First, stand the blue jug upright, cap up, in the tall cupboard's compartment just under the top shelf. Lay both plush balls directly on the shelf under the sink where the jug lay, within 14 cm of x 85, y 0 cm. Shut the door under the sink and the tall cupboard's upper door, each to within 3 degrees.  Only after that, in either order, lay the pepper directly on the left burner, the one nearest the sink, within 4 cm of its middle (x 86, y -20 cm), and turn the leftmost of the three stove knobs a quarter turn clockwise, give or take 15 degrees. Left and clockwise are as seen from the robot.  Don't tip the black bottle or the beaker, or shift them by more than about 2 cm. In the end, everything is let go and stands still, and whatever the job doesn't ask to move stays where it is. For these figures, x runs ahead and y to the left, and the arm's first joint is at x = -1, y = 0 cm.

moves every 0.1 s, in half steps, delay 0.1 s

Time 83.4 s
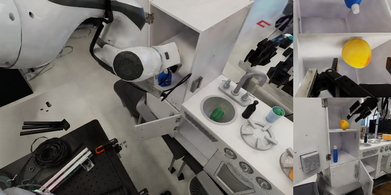C554 R517630393535558574416484552082e418543285

R545542572
R542532560500504496500
R536522544500504496500
R529512533501506493500
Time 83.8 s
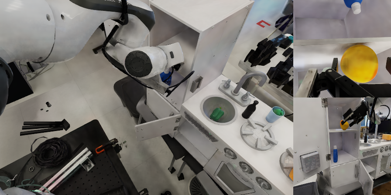C554 R522637402533558574416483551082e425548293

R522508526501506493500
R518506523500504494500
R514504518500504496500
R512502514
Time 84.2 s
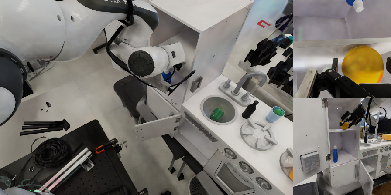C554 R524639405534558574416484551082e427550296

R510500509498504496500
R509498507498504496500
R509498507498504496460
R509500507498504496460
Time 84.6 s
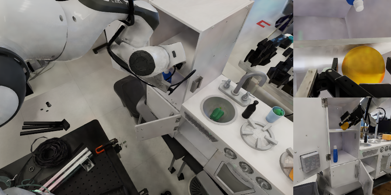C554 R524639405534558574416484552081e428550296

R507500506498502496460
R504502505499502498460
R503502503501502497460
R503502501501500497460
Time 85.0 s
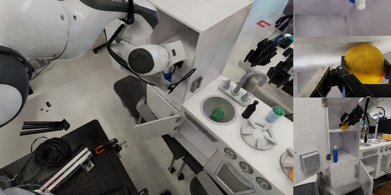C554 R525639406536558573416485553057e428551297

R502500499500500500460
R501500497500500500460
R499498498
hold
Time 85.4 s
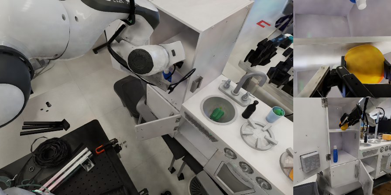C554 R525639406537557573416486553057e428551297

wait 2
R490484482
R484468466
R475464450
R466468440
R463476437
R461482443
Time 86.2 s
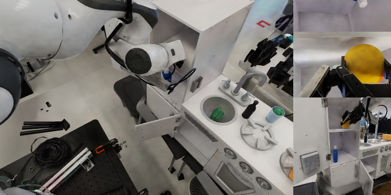C554 R525636403538557573417486554057e426549295

R463488448
R466490456
R469490461
R470490465
